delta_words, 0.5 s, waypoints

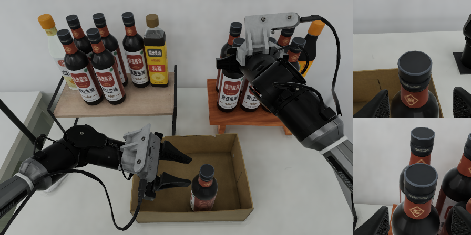R 146 338 445, 1 42 91, 100 -4 1, 50. L -1 452 205, 92 40 -7, -6 -4 -100, 51. Camera 708, -3 79 61, 100 4 0

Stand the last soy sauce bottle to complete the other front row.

R right 1 up 4 away 2 tipaway 1 tipright 1 open 1 L right 47 down 40 away 1 tipaway 4 cw 5 tipleft 3 close 1
